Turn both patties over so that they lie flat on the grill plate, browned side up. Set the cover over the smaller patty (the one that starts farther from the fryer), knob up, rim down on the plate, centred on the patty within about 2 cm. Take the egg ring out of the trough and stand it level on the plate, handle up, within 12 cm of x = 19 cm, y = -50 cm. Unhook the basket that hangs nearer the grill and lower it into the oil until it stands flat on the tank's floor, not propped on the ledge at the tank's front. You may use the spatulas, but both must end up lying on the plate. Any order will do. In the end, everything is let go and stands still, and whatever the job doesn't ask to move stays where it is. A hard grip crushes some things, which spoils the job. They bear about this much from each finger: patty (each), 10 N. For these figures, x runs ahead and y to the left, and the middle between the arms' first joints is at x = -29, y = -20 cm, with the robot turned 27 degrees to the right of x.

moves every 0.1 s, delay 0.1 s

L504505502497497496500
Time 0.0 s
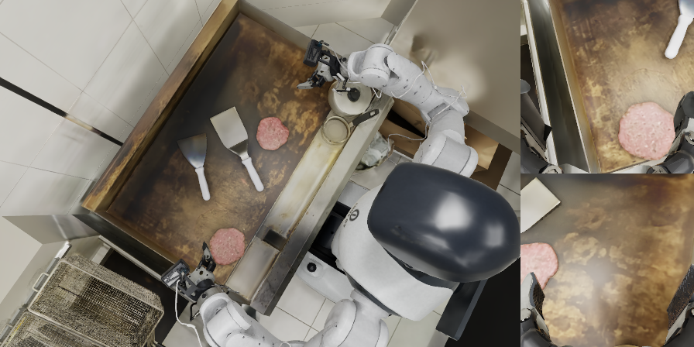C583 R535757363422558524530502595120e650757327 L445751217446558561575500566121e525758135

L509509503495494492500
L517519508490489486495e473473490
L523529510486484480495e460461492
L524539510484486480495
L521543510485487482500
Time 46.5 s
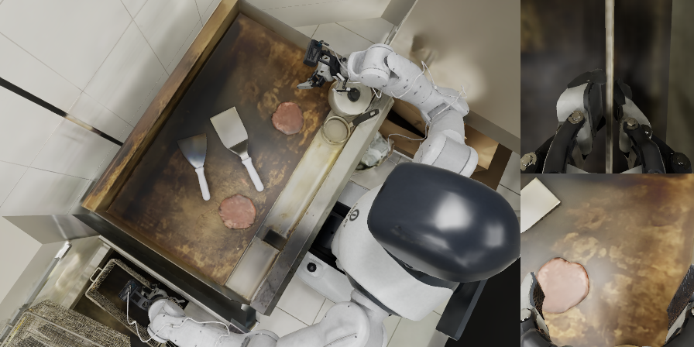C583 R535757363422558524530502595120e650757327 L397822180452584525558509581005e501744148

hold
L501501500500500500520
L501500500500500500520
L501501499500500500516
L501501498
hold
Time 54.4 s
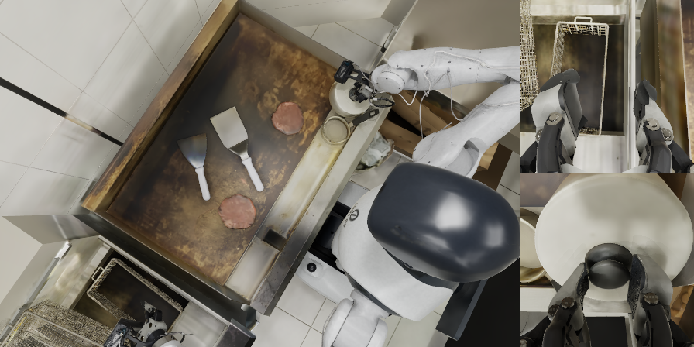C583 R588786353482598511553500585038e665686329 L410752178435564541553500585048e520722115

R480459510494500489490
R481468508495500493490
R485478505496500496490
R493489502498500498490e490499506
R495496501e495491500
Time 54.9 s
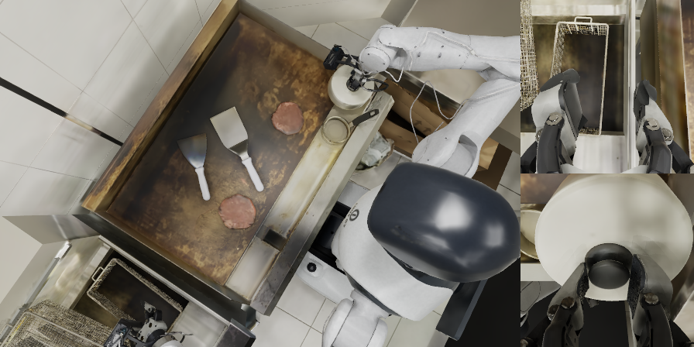C583 R582771356497600502553500585038e659694337 L410752178435564541553500585048e520722115

hold
hold
hold
R499498500
hold
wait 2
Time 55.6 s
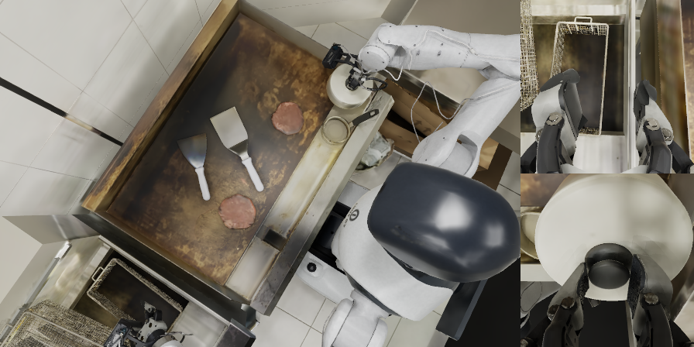C583 R582770356496600503553500585038e657692337 L410752178435564541553500585048e520722115

hold
R491500497
R483500493
R466502485e470496515
R454504480e452476514
R449509477
R450513476500498497490
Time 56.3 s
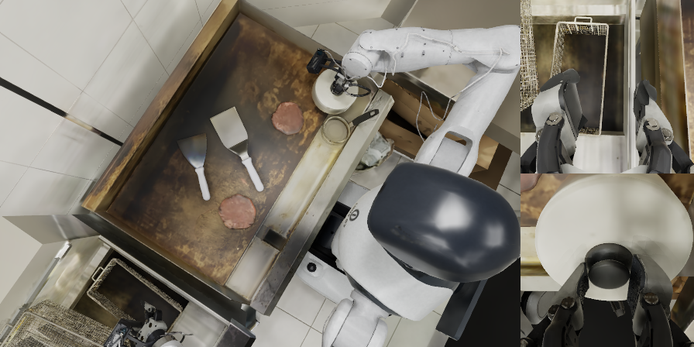C583 R563770349495600503554501584038e641688342 L410752178435564541553500585048e520722115

R451513477
R450512478
R450513478
R450512478
R461519483
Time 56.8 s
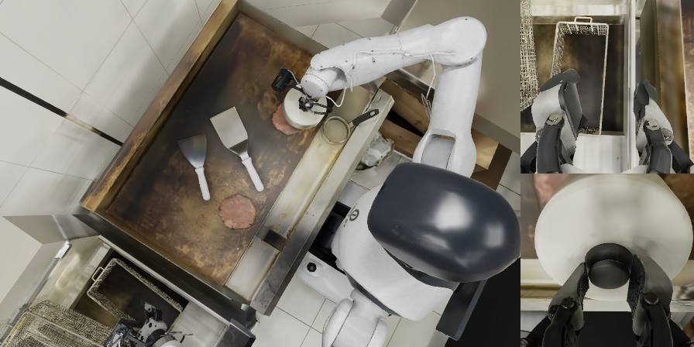C583 R540775338496600503553500585038e615682344 L410752178435564541553500585048e520722115

R470527488e461507494
R487529495e475507496
R498526500
R503518502
R502510501
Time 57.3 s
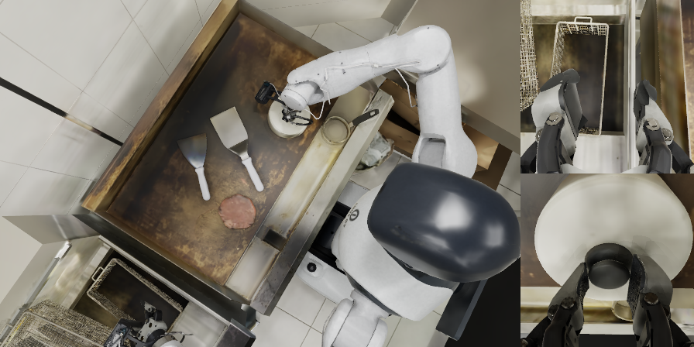C583 R529786334496600503552499585038e599685342 L410752178435564541553500585048e520722115

R500503502
R500501502
hold
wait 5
R501501500500500500522
R501501500500500500522
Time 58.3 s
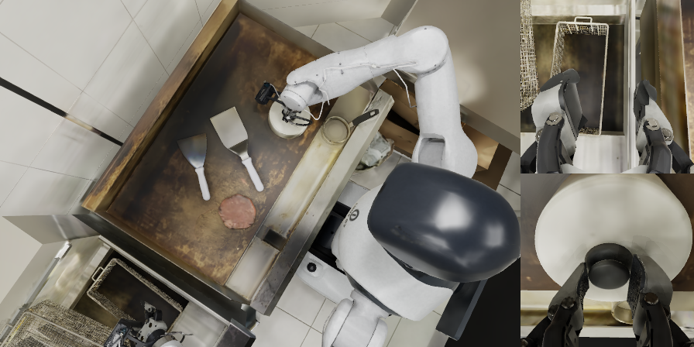C583 R529788334497600503552499585039e599686342 L410752178435564541553500585048e520722115

R500500500500500500519
hold
hold
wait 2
R500492499
R500485499
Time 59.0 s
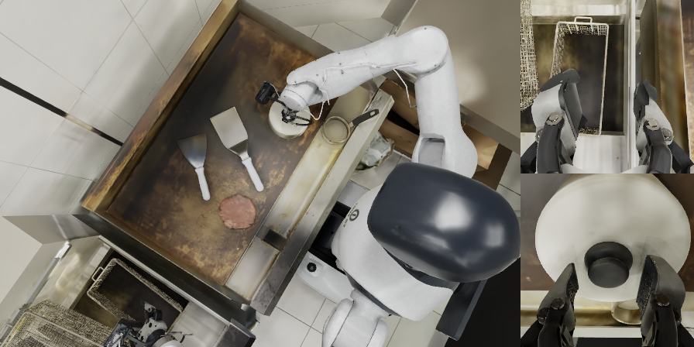C583 R530788334497600503552499585058e599686342 L410752178435564541553500585048e520722115

R498480501
R498479501
R498486501
R498494500
hold
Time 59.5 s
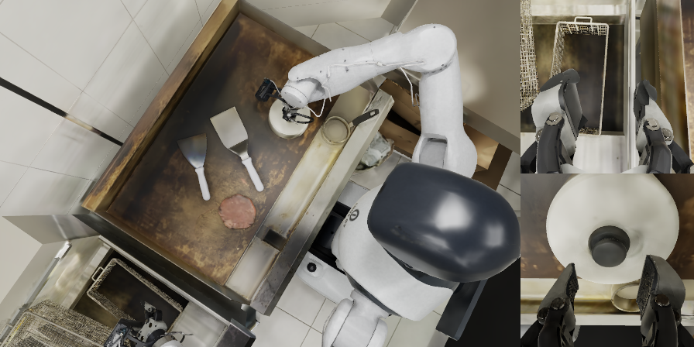C583 R530781334497600503552499585058e601682341 L410752178435564541553500585048e520722115

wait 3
R500498502501499501500e502498500
R502497509503496502500e505494499
R506496519506493502500e509489497
R511494527509490502500e512484495
R515491532512488502500e517479492
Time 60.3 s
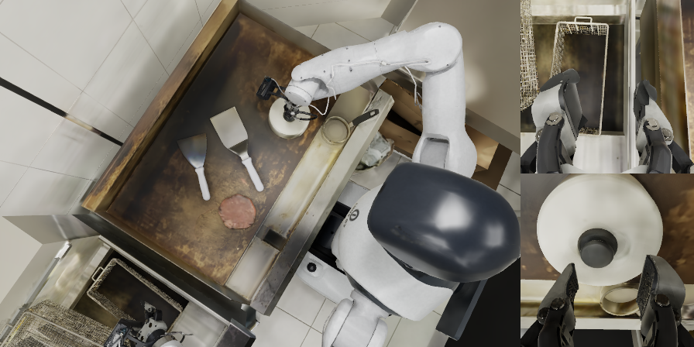C583 R531779340493599510543494590058e605678340 L410752178435564541553500585048e520722115

R520488536513486502500e521475490
R526485536512484502500e526473487
R533484535511483501500e531472485
R539484531510483499500e534474483
R545485524508484498500e537476481
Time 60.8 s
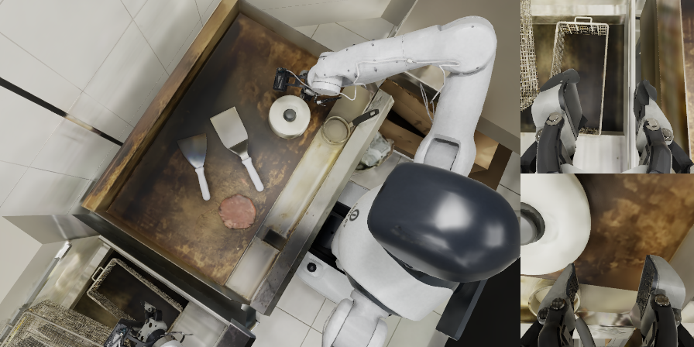C583 R545772357485595526514476596058e618666333 L410752178435564541553500585048e520722115

R549488515504484498500e541479479
R553492506500485498500e543482477
R555496496498487498500e544487476
R554499486495488498500e545491476
R550503475492489499500e544496476
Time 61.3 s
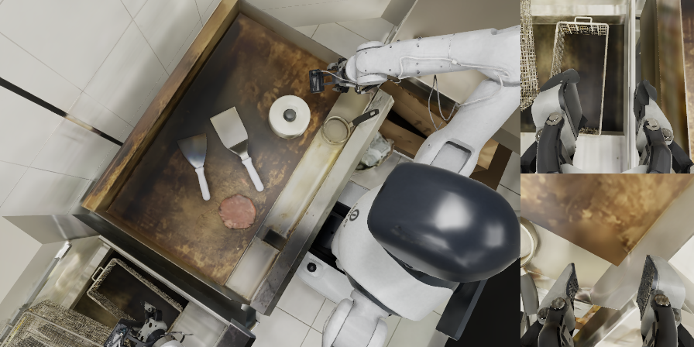C583 R568769358482596522487475596058e636658324 L410752178435564541553500585048e520722115

R545505469490490501500e541500477
R539506463489491502500e538503478
R532505463489493502500e534505480
R524505463490494502500e529507484
R517504468492495503500e523507487
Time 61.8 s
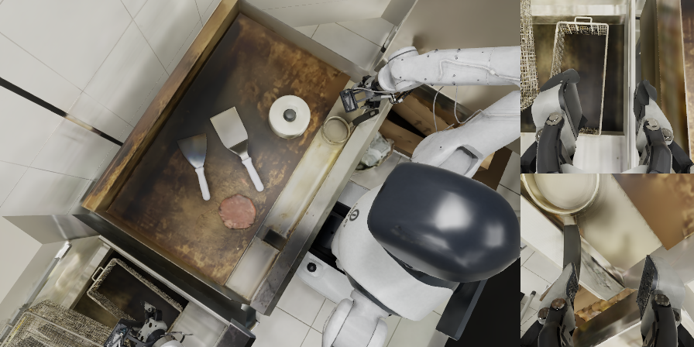C583 R589773339478598499469494595058e655659313 L410752178435564541553500585048e520722115

R511503475493496503500e517506490
R507501486496498501500e510504494
R503500495e504501498
hold
hold
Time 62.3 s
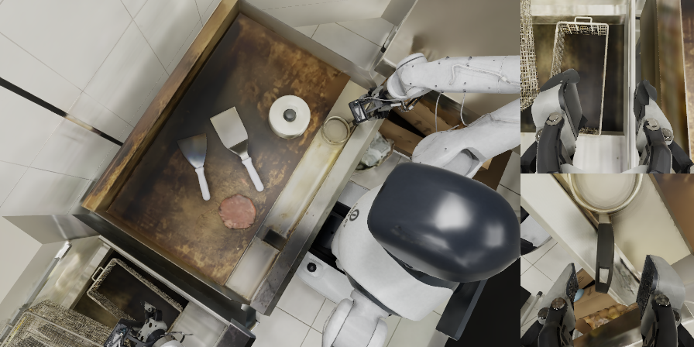C583 R592773332476597492465499594058e660661310 L410752178435564541553500585048e520722115

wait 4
R501505500
R503510500
R506520499499501500493
R508528498499502500493
R509531497499503500490
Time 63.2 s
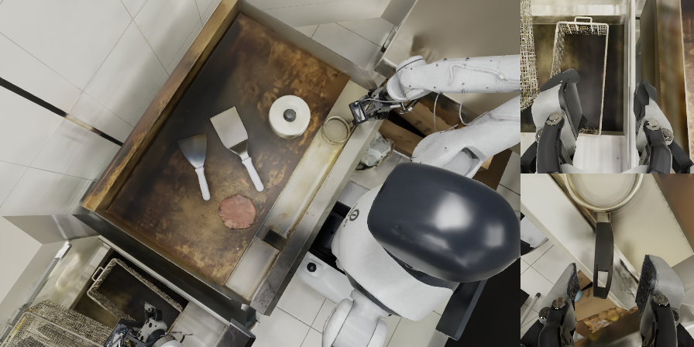C583 R593779333475597493466498594055e661663313 L410752178435564541553500585048e520722115

R509531497498502500493
R506526497498501499495
R504520499
R502513499
R501509500
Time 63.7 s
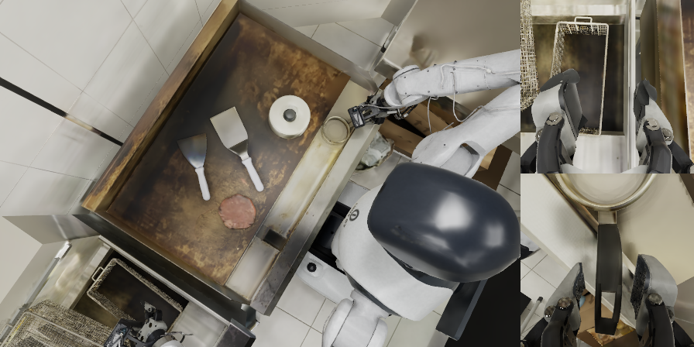C583 R596791332475597492468500595046e660669321 L410752178435564541553500585048e520722115

R501504501
R501502501
hold
hold
R501501500500501500460
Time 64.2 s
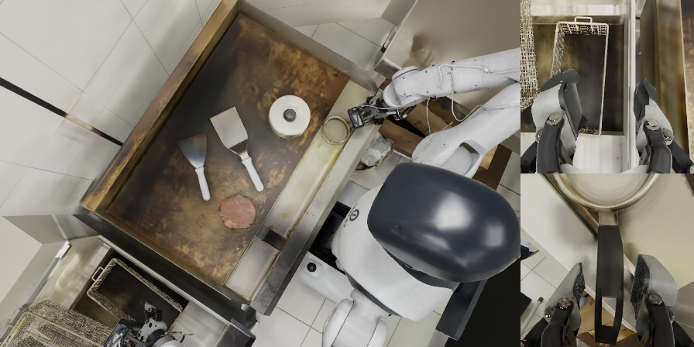C583 R596792332475597492468500595046e660670322 L410752178435564541553500585048e520722115

R501501500500501500460
R500500500500500500468
R500500500500500500474
R500500500500500500474
R500500500500500500474
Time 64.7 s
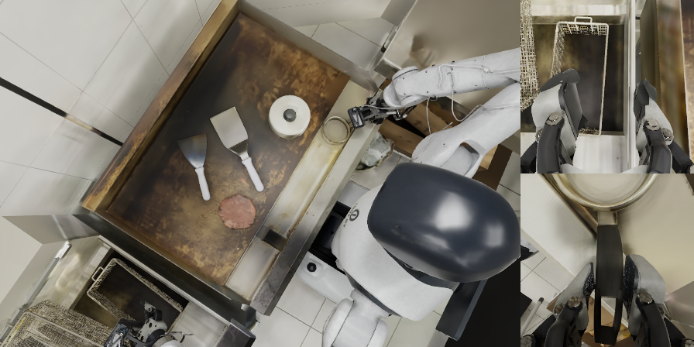C583 R596792332475597492468500595026e660670322 L410752178435564541553500585048e520722115

R500496500
R500492500
R498482501
R497474501
R491467502
R486464502
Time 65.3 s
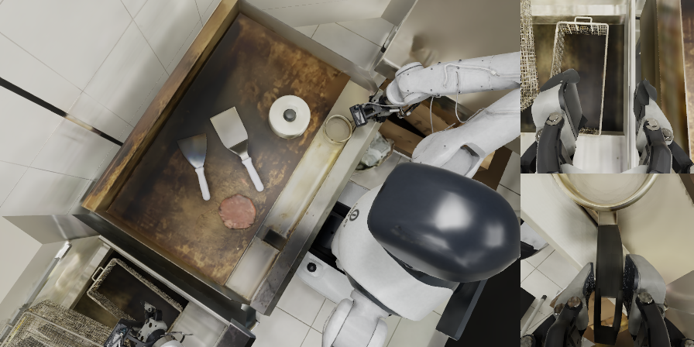C583 R596783331476597491469502595026e660665316 L410752178435564541553500585048e520722115

R483463503
R482463503
R486472504
R490480504
R495490502
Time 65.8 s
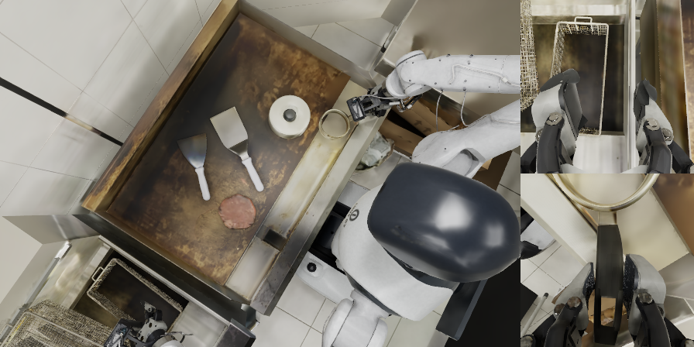C583 R589769331476597491469501595026e659659308 L410752178435564541553500585048e520722115

R497496503
R499498502
R499498501
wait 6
R491500496500502500490
R481500491500503500490
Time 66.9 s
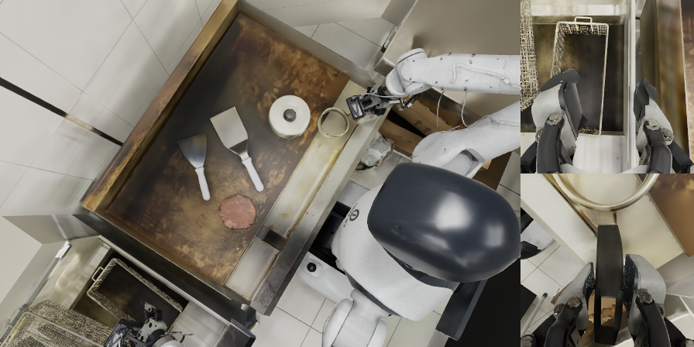C583 R588767332475597492469500595026e658658308 L410752178435564541553500585048e520722115

R464502480500505500490
R450502473499508499490
R445502467499507499490
R444503468499507499490
R444503468499507499490
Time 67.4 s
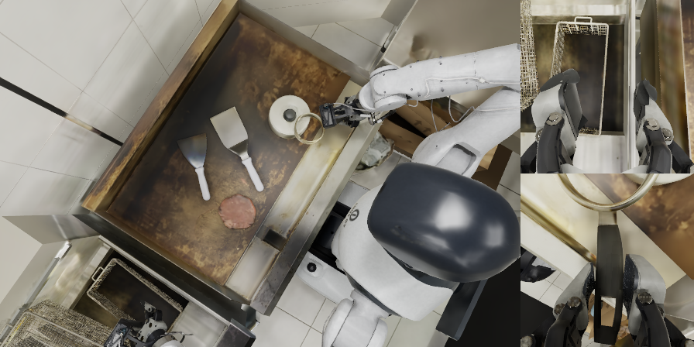C583 R565767322474596497485499599026e643657318 L410752178435564541553500585048e520722115

R443504470499507499490
R442504470500507500490
R442504470500508500490
R443504469500508499490
R442504470500508500490
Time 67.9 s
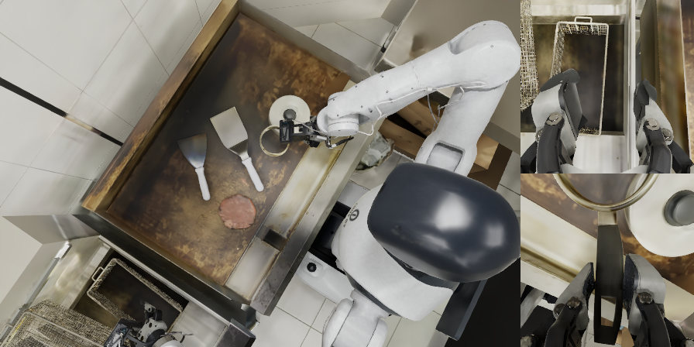C583 R536767308474597501502499600026e611656322 L410752178435564541553500585048e520722115

R441504470500508500490
R441504470500509500490
R441504470499509500490
R442504471499509500490
R447510474500508500490
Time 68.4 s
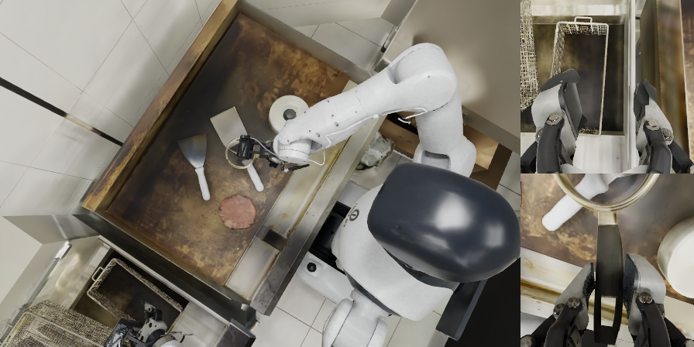C583 R506768294475597505520500598026e583662313 L410752178435564541553500585048e520722115

R451516476500507500490
R470529484500505500490
R485537492
R498537498
R500532501
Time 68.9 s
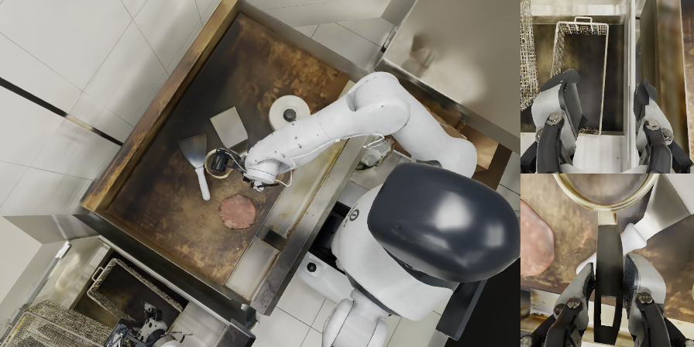C583 R490781285475596508528500596026e565674304 L410752178435564541553500585048e520722115

R501520501
R501511501
R500504501
R500502502
R500502502
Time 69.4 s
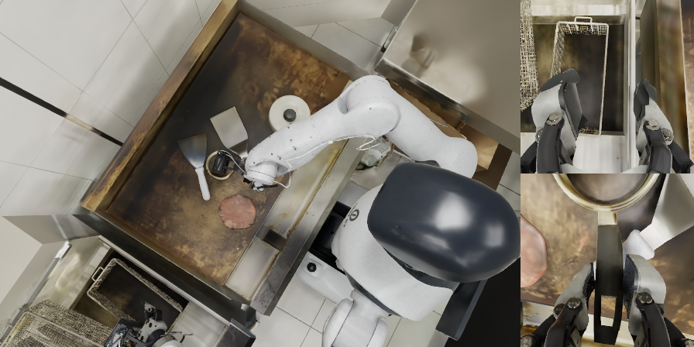C583 R490786285475597508528500596026e563678304 L410752178435564541553500585048e520722115

R500502502
R500502501
R500502501
hold
R501501501500501500524
R501501501500500500524
R501500500500500500520
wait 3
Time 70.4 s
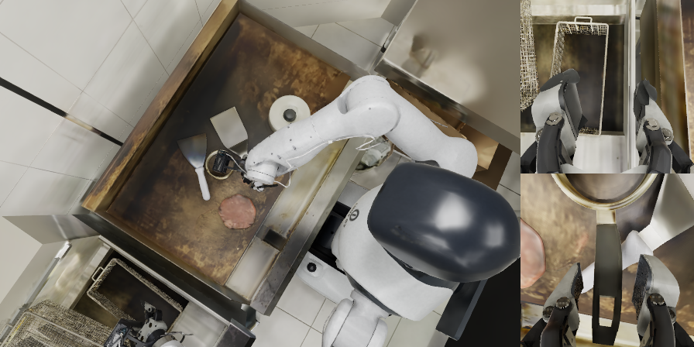C583 R490787286475597508529500596049e564676304 L410752178435564541553500585048e520722115

hold
R500492500
R500484500
R500467500500500502500
R501454499501500503500
R506451498503500511509
R512455496505500517509
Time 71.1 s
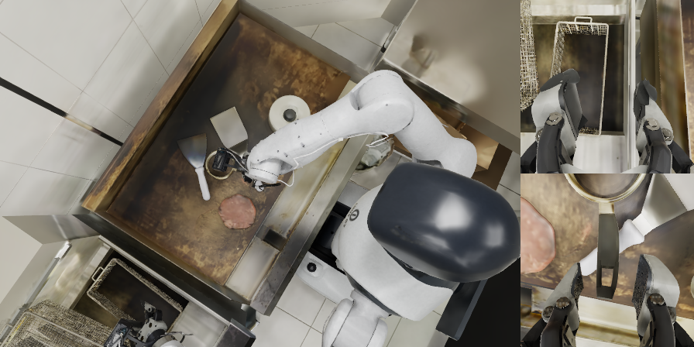C583 R491773285471595509529500596051e569670305 L410752178435564541553500585048e520722115

R516469495504499513509
R511479495503499509500
R506491498501500504500
R502497499
hold
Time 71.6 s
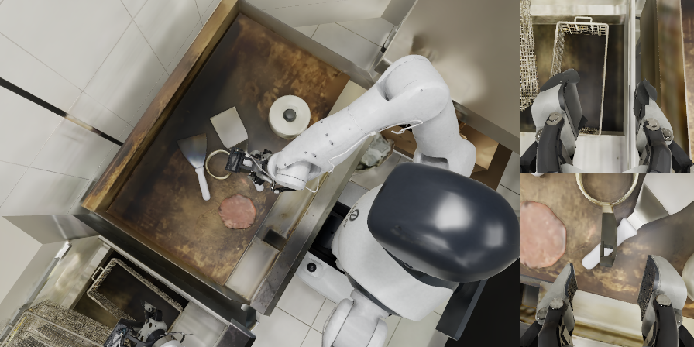C583 R495762284455588514529500596061e579661308 L410752178435564541553500585048e520722115

hold
hold
hold
hold
hold
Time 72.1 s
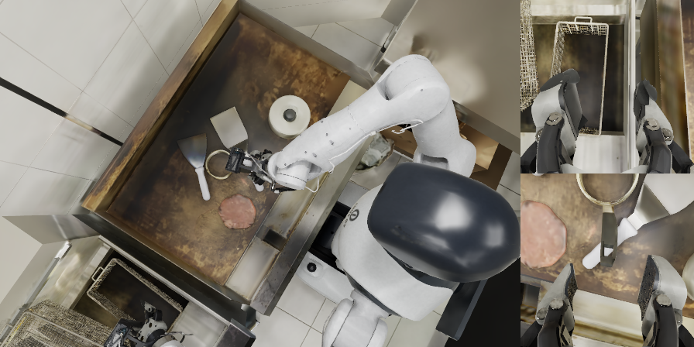C583 R495762284455588514529500596061e579661308 L410752178435564541553500585048e520722115

hold
hold
hold
hold
hold
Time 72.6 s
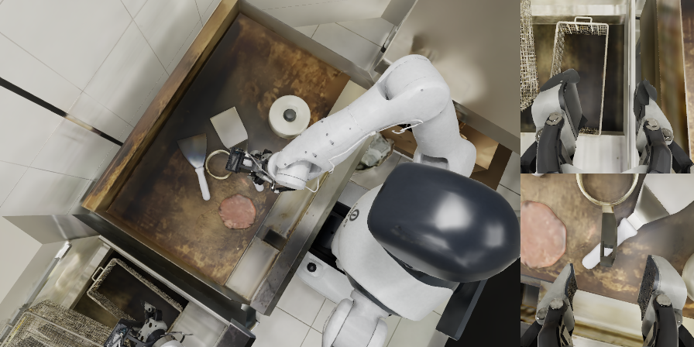C583 R495762284455588514529500596061e579661308 L410752178435564541553500585048e520722115

hold
hold
hold
hold
hold
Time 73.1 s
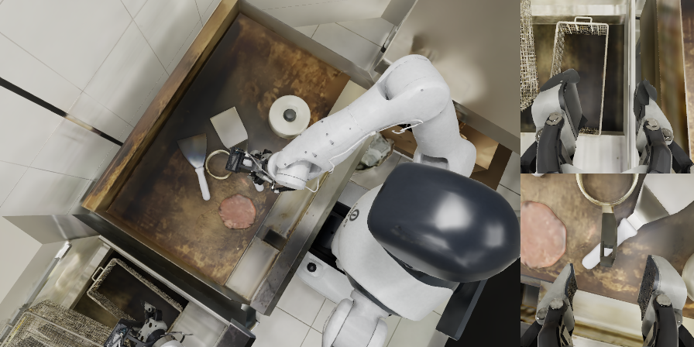C583 R495762284455588514529500596061e579661308 L410752178435564541553500585048e520722115

done
